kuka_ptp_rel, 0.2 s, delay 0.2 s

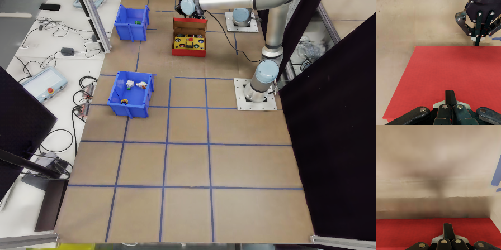R joints 69 -89 142 -130 -58 67, 374 -221 45, 1 57 -82, -100 3 0, 0. L joints -116 -106 -93 -63 72 64, 463 -95 218, -2 -34 -94, -100 4 0, 1. Camera 465 1133 1020, -3 -46 -89, -100 -1 3

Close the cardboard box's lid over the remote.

R: PTP_REL {A1 0.11, A2 -0.03, A3 0.02, A4 -0.07, A5 0.02, A6 0.13}
L: PTP_REL {A1 0.68, A2 0.53, A3 -1.92, A4 1.17, A5 -0.09, A6 0.71}
L: GRIP(0.0)
